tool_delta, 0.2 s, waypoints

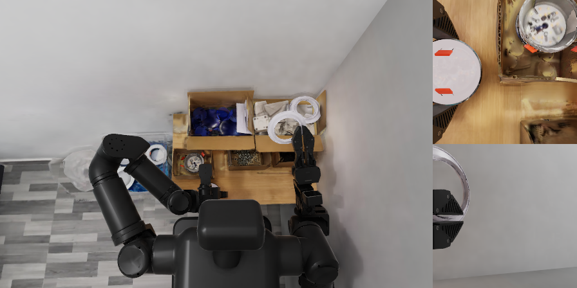R 266 811 311, -14 -47 87, 99 -10 10, 9. L -36 1150 149, -1 99 13, 100 1 1, 87. Camera 1176, -1 95 31, 100 1 0

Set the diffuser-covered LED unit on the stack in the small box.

R500500500500500500491 L504502483499501500479
